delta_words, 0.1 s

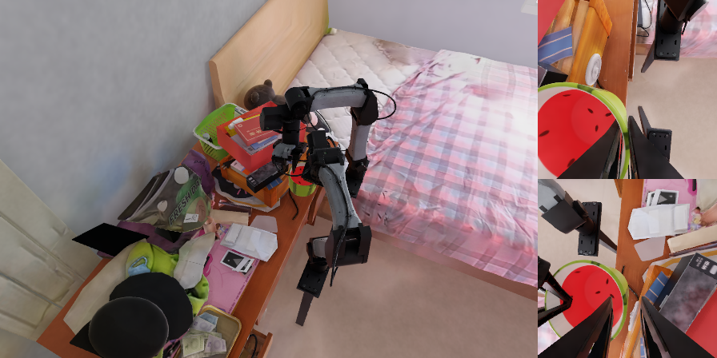R 70 890 704, -2 89 -45, -94 14 32, 33. L 167 916 678, 8 91 40, 94 7 -35, 9. Camera 1128, 0 80 59, 100 0 0

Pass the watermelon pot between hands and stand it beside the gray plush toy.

R right 6 down 19 near 7 tipaway 1 cw 1 tipright 1 close 1 L close 9
